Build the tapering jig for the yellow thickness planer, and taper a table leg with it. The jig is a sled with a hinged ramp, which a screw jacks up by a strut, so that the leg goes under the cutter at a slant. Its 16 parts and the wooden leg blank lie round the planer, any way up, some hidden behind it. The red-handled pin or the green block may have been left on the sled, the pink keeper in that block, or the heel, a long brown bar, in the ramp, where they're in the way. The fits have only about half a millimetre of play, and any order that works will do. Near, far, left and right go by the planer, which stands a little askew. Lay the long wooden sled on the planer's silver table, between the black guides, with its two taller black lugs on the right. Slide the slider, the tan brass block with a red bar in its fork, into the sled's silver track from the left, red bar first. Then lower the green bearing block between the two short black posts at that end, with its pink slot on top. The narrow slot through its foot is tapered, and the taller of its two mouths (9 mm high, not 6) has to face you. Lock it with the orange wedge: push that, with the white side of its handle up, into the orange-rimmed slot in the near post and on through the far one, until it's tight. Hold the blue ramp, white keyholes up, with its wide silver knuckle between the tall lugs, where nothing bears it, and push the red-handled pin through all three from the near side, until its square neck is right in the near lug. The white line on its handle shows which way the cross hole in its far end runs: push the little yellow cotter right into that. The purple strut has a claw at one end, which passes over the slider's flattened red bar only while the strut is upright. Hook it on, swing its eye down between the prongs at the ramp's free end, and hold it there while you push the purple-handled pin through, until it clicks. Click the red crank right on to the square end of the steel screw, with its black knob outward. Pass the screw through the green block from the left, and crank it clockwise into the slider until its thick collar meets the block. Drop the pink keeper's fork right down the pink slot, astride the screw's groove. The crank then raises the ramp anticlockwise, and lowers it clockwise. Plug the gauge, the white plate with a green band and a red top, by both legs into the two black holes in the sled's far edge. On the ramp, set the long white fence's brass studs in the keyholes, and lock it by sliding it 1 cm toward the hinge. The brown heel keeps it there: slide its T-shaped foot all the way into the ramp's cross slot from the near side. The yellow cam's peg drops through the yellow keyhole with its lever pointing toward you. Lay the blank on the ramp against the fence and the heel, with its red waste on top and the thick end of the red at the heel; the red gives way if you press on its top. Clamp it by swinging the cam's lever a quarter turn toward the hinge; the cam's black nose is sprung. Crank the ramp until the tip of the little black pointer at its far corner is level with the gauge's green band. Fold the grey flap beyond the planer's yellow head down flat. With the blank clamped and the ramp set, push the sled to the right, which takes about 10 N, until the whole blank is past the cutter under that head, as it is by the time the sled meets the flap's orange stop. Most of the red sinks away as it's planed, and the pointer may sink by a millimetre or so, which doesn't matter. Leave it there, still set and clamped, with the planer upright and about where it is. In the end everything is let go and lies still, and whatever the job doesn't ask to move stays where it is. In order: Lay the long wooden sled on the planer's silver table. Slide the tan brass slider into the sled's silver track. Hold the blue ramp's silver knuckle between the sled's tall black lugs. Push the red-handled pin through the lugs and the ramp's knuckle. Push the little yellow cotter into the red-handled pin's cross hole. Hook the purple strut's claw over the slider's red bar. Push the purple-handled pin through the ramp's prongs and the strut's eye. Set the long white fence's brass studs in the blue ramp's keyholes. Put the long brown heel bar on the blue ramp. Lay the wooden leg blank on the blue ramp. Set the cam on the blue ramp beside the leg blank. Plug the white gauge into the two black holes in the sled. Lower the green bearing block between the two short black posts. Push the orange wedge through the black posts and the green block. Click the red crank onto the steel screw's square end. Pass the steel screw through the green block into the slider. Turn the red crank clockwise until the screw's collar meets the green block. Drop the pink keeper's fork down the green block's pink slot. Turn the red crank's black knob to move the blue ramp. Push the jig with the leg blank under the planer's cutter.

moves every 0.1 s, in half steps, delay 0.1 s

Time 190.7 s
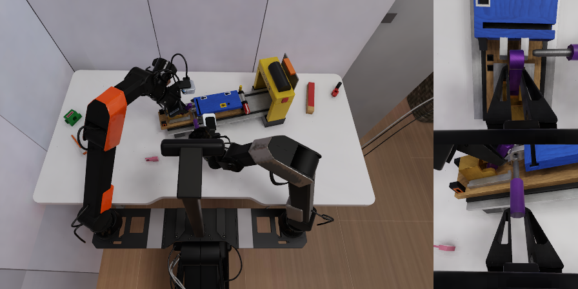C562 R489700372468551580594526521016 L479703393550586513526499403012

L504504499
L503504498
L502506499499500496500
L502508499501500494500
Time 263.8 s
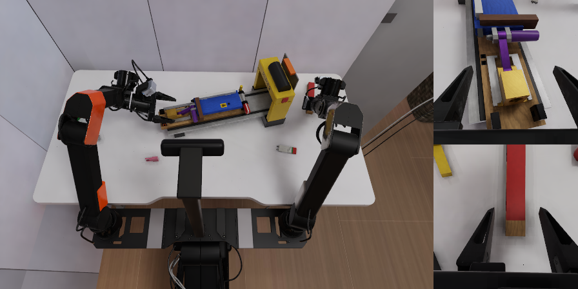C562 R605714412515574566598498480052 L469697390594534499504487401096

R501508504
R502504503
hold
hold
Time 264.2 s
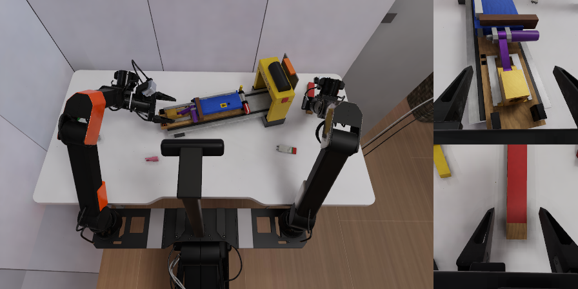C562 R605714413515574566598498480052 L469697390594534499504487401096

hold
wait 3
R504508509
R506514515502500499500
R507520517
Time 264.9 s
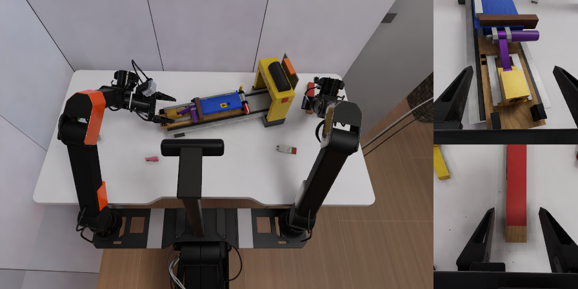C562 R605715415515573567598498480052 L469697390594534499504487401096

R505518511500498500500
R504514509500500500493
R502512510500500500493
R501512512500500500495
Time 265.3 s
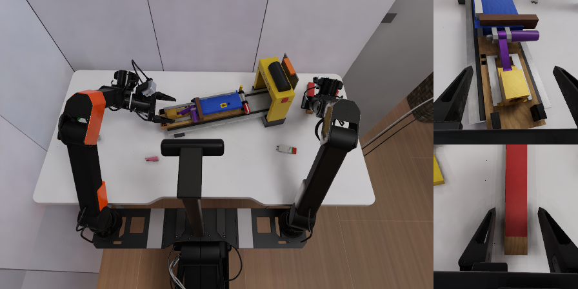C562 R606718417515573567598498480046 L469697390594534499504487401096

R501514512
R501514509
R499510506500498500460
R498504501500498500460
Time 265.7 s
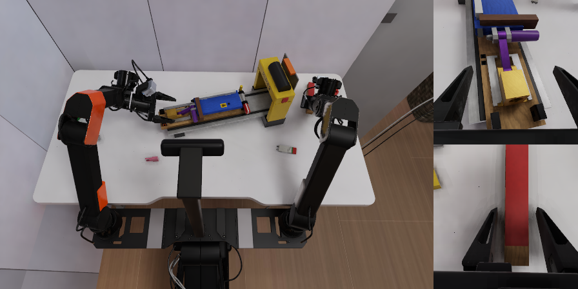C562 R606720419515572567598498480030 L469697390594534499504487401096

R499502498500500500471
R499500498500500500476
R500500500500500500476
R500500500500500500476
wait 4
R500476497
R500452497
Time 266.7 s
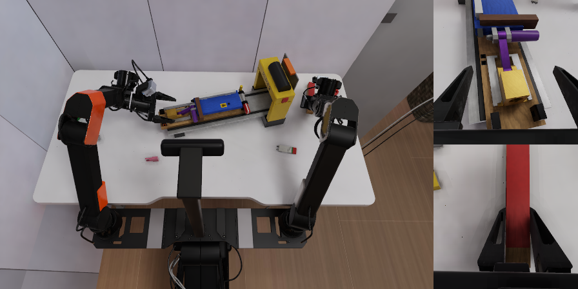C562 R606719419515573567598498480026 L469697390594534499504487401096

R501432484
R503416476
R502422474506500498490
R502420474507498500490
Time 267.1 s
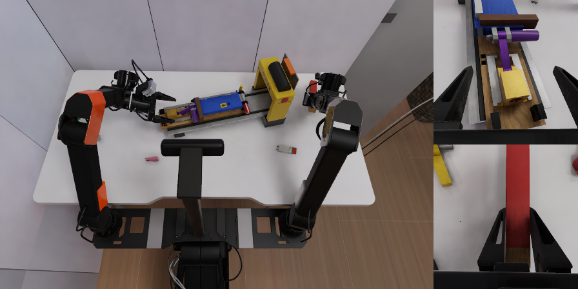C562 R606709414515574566598498480026 L469697390594534499504487401096

R499418471506498501490
R500414468
R501434480506500498490
R492432491509492503490
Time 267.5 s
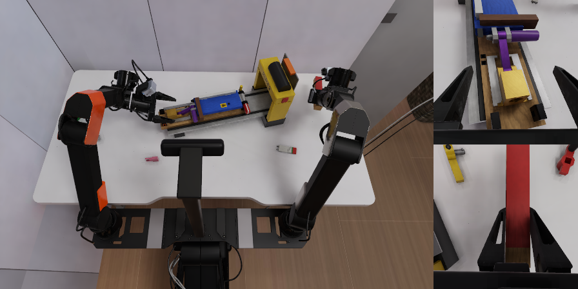C562 R605697409514573567598499481026 L469697390594534499504487401096

R481428497510486510490
R481416497511486512490
R490436500509492506490
R485440496509490506490
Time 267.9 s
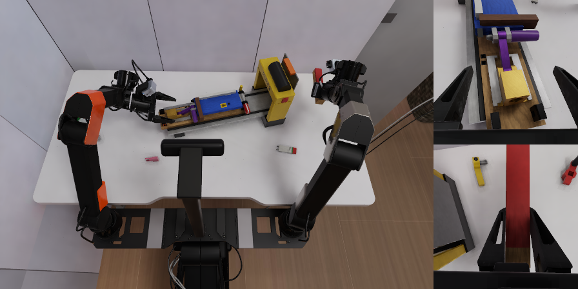C562 R601685409503570571599507490026 L469697390594534499504487401096

R473436492507484510490
R470422492510482510490
R482440495509490506490
R477448492506488505490
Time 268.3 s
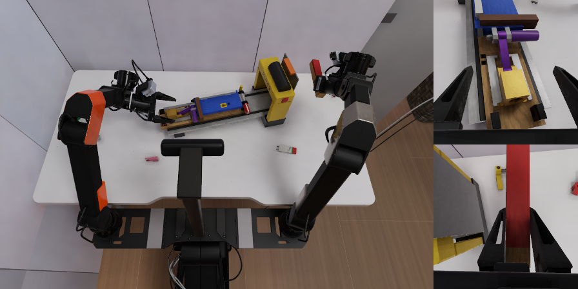C562 R596674408490567573599514501026 L469697390594534499504487401096

R462446487504482509490
R458432488508480511490
R474452494507486507490
R470458492505486507490
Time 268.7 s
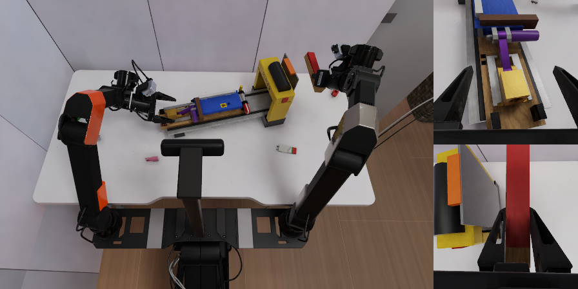C562 R589664406477564574597520513026 L469697390594534499504487401096

R454456486501480509490
R449452487504476509490
R442458490504474509490
R438466487501472509490
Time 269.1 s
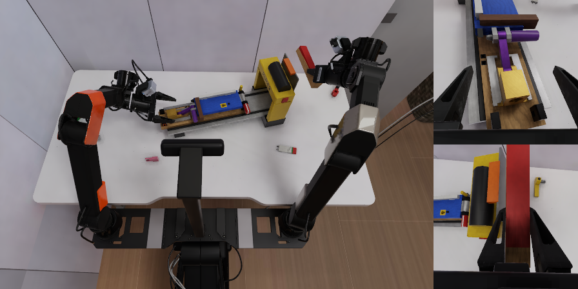C562 R579656402462561570592526528026 L469697390594534499504487401096

R445476492499476508490
R444488493499476508490
R434496492497470507490
R444500493496476505490
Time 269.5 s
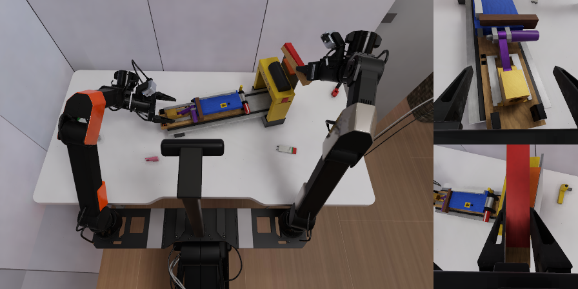C562 R566653400446559560584531545026 L469697390594534499504487401096

R444506497495478503490
R433516495494472502490
R436518496497474502490
R442526497494476499490
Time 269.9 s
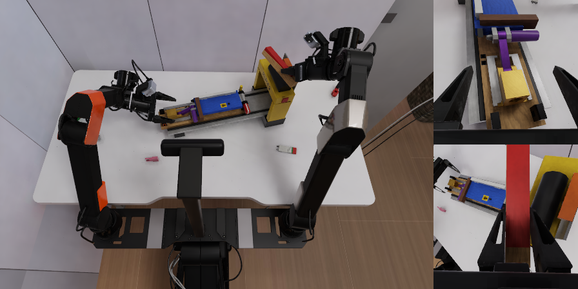C562 R554654399436559549575533558026 L469697390594534499504487401096

R438532492495474496490
R437530493495474496490
R440536491493476493490
R439540489494476492490
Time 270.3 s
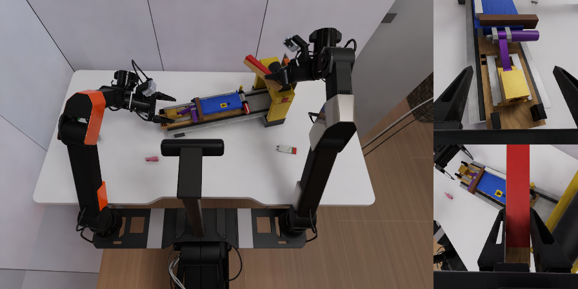C562 R543659397431563535565533569026 L469697390594534499504487401096

R439540486496476491490
R442540480496474488490
R441540475498474487490
R448534478499478488490
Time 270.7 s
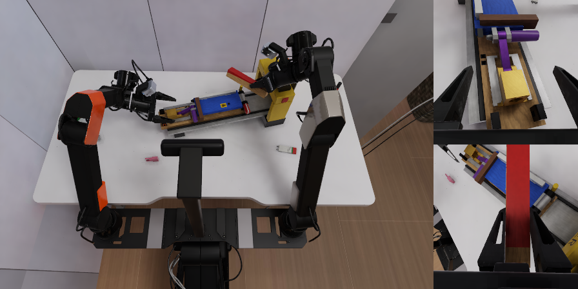C562 R531667393431569522554529579026 L469697390594534499504487401096

R452534470501476487490
R452534463503474483490
R462526466502480486490
R470518465506482488490 L525486490500504500500
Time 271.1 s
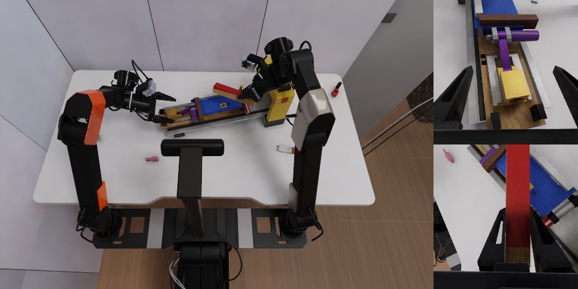C562 R521675387436576511543524587026 L469697390594534499504487401096

R476518463508482487490 L551472482500510500500
R476516456507480485490 L567462473502516499500
R480514450510480486490 L567458473504516499460
R486516449512480486490 L567462473503516500460
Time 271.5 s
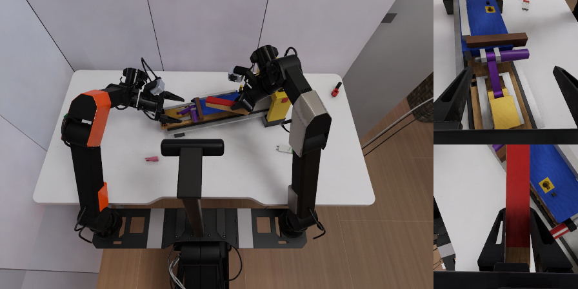C562 R518680380443582508534515593026 L480692386594533491496486401083

R491512448512482486490 L565464474502516499470
R494500467507490493490 L565464474502514499489
R498492487 L563470475502514499500
R500492497 L559472476502514499500
